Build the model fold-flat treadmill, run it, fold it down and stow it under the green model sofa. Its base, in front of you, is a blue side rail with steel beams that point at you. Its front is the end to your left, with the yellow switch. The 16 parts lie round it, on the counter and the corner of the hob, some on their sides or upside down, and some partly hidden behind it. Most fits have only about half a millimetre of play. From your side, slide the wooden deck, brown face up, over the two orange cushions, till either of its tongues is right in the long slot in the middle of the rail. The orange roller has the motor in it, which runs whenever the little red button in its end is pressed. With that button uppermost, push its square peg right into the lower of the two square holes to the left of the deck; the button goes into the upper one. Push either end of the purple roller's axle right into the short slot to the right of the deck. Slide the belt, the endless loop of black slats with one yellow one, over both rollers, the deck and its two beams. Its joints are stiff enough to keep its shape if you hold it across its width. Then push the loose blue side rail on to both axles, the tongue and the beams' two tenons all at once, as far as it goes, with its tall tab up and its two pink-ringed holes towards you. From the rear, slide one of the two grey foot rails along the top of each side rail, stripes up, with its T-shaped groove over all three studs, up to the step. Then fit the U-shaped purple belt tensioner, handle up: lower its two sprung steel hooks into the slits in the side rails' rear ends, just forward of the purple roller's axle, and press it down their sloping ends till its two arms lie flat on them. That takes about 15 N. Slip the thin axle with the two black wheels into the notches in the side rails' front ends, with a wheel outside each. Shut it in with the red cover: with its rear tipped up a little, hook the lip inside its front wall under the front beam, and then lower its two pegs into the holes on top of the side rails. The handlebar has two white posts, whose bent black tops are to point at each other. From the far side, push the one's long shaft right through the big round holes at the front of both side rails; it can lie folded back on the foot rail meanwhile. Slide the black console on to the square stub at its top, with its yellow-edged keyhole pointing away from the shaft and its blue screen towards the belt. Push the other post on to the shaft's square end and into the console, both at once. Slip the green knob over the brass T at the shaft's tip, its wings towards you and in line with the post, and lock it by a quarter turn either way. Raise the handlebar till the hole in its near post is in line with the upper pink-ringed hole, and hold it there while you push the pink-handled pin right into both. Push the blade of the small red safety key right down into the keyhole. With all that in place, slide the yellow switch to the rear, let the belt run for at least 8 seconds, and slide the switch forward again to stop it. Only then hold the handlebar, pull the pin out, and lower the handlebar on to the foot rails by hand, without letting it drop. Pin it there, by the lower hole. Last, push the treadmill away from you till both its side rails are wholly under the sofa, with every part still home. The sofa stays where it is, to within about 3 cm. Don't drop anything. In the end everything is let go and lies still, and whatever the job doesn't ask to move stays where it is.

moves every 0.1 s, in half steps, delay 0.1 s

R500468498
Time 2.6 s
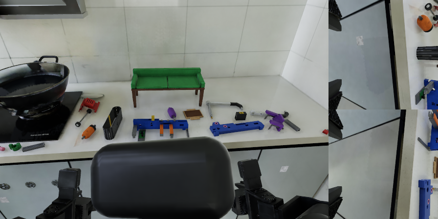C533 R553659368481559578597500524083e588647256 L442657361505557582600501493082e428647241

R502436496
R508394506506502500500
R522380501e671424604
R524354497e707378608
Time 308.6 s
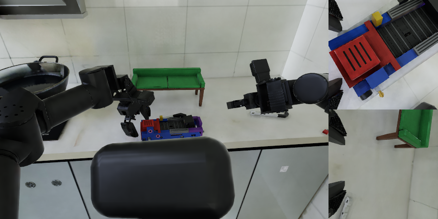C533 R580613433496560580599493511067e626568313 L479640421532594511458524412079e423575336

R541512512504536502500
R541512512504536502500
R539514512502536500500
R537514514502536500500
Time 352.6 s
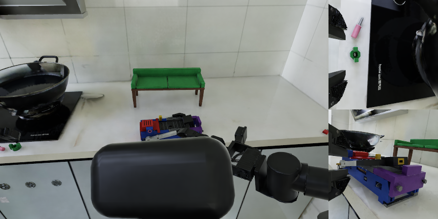C533 R515627397425517564522598500023e629592306 L359626388493587549599500514056e377571286

L496498500
L496498500
L496498500
L496498500
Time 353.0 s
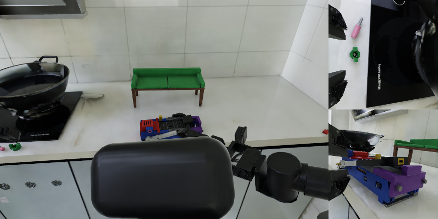C533 R515627397425517564522598500023e629592306 L359626388493587550599500514056e377571286

L496498500
L494498500
L496500500
hold
L496500500
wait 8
L500518510500494500500
L499530520500490500500
L503536516498494498500
L501530512
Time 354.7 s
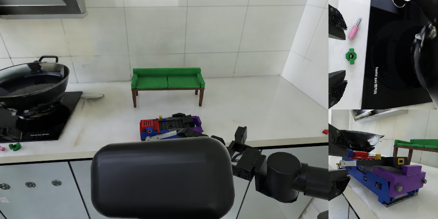C533 R515627397425517564522598500023e629592306 L358629391490586550598501519056e377571288

L502524510
L500522508498498500500
L500518508
L502514506
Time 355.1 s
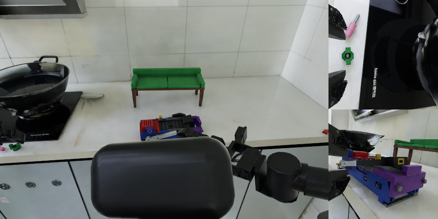C533 R515627397425517564522598500023e629592306 L358633393490587549598500520056e378572290

L502514506
L500516506
L500518506
L500512502
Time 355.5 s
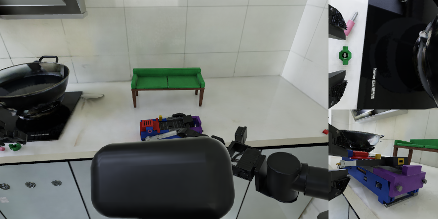C533 R515627397425517564522598500023e629592306 L358636395490587549598500520056e378572291

L500506500500500500460
L500502500500500500460
L502504500500500500460
L502504498500500500466
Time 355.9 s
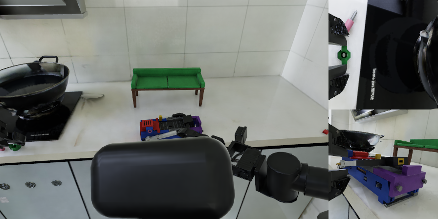C533 R515627397425517564522598500023e629592306 L358636395490586549598500520035e378573291

L502504498500500500466
L502504498498500500466
L502504498
L502502498
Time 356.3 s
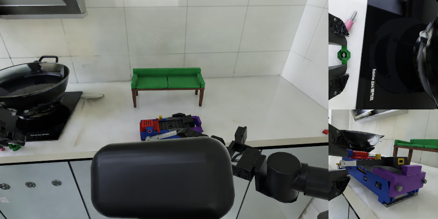C533 R515627397425517564522598500023e629591306 L358636395489586549598501520035e378573291

L502502496
L502504496
L502504498
L502502498
L502502498
L502504498
L502504498
L502502498
L502502498
L502504498
L502504498
L502502498
L502502498
L502504498
L502504498
L502502498
L502502498
L502504498
L502504498
L502502498
L502502498
L502504498
L502504498
R506480492504492492507 L504474496
R513458487509486486507 L506446496500502500490
R512446499515482481512 L514444503501514512490
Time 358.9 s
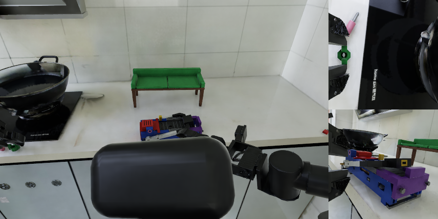C533 R516624395422520560526596503028e630590305 L358632394489587548598501520035e378572291

R502452504517480477509 L520462503501524522490
R495458512517478477513 L530480497499528526490
R491460516517478477510 L528484493499528528490
R485464521517478477513 L536486494499528528490
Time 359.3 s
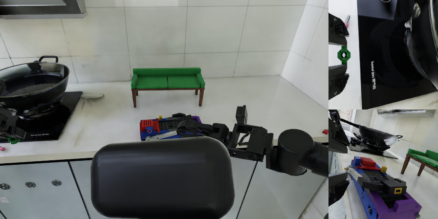C533 R514617395417527549541589519041e629586307 L363626394483585550598519502035e378570290

R483466523517478477510 L540488494499528528490
R477470527517478477513 L544490492499528528490
R474472531517478477510 L547490490499528526490
R468476533517478477513 L553492491499530526490
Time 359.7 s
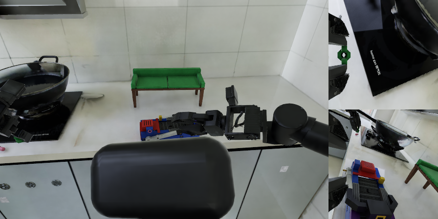C533 R509612399415537538551578536055e623584317 L371624393477581554591537483035e377570287

R468480537517480477509 L555492491499530528490
R464486536515480477513e441490567 L561494489499528528490
R462490536515478477510e433486567 L563496489499528528490
R460492536515478477513 L567496489499528528490
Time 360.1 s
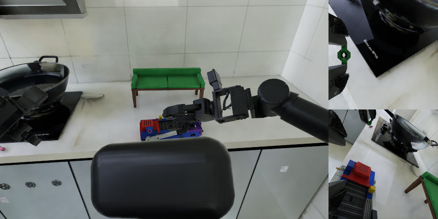C533 R501611405417548529556564553068e612580331 L382622391472576558577554466035e377569287

R460494538515478477510 L569496489499528528490
R460502536515478477511 L573498489499530528490
R460510536515480477507 L573500489499530528490
R462516534513480477500 L575500490499528528490e515474527
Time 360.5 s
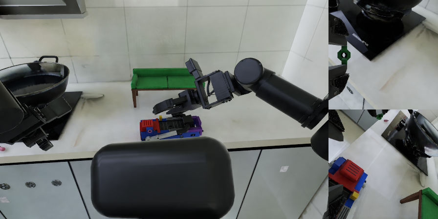C533 R492611412422559522555547569080e596574341 L396622389470571563556567452035e378567290

R460520530513478477500 L577500490499528526490e518468533
R479512521509488486500 L549500490497518516490
R481516517509488486500 L547502490497518516490
R479528523511484479500 L559502491499522522490
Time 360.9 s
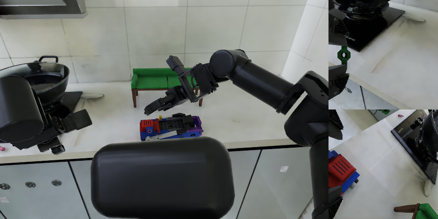C533 R487615417428567518551534579082e582569347 L407621388469567568538574445035e381563295

R473520511507488484500 L553506491497518516490
R481522513509488486500 L551508490497518516490e527464531
R485536523513482481500 L563504491499522522490e538454542
R478528509509486484500 L551502490497518518490
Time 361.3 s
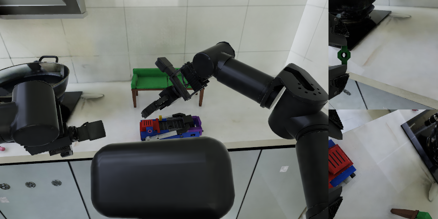C533 R481620419435575514544522587082e572566348 L419622387470563572519578440035e386559302

R482538509504496492500 L549504490497518518490
R485554517502498496500 L561504491499522524490
R484550507 L553510491497518516490e542456532
R494522502e490520504 L551512488495518516490e551450528
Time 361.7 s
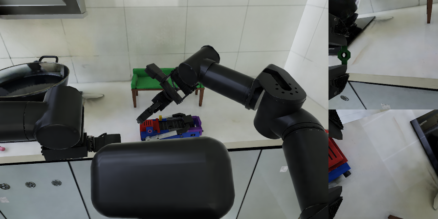C533 R477629420438577514542518589082e565567349 L430623385472560575502578438035e394552310

R504502504 L557502491499522524490
R498498498 L548504492499516518490
L549510490497518518490
L560508493499522522490e581452532
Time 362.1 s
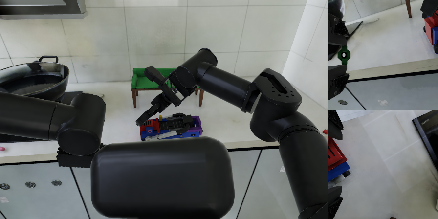C533 R477629421438577514542518589082e564569350 L439623384473556578484577439035e405544316

L544508492497516516490e567450515
L540504494499518520490
L556504495499524526490
L572512491497528528490
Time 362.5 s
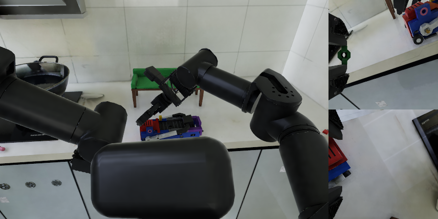C533 R477629421438577514542518589082e564569350 L450624383477553582463573442035e421537321

L570514491497528528490e607468517
L568512493499528528490e608466507
L564506497501528528490
L558510497499528528490
